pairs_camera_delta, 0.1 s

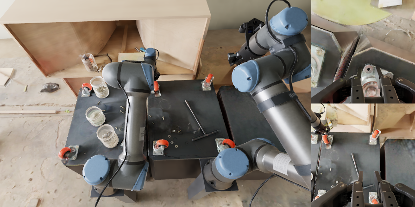R 349 -178 755, -2 12 99, 100 -6 3, 23. L -28 -167 1397, 2 57 82, 91 -34 22, 26. Camera 1089, -2 -56 -83

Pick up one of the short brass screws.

R: grip=-1 | L: position x=+0 y=-3 z=-5 rotation rx=+0.1 ry=+0.0 rz=+0.0 grip=+1
